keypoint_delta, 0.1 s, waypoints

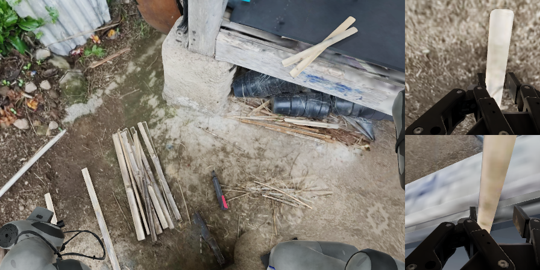R 688 736 450, 40 85 34, -64 0 76, 48. L -604 1243 124, -7 99 14, -89 0 -45, 31. Camera 1271, 0 91 41, 100 0 0

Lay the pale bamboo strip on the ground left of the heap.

R502507496497499505503499498 L500498499496500500504500504
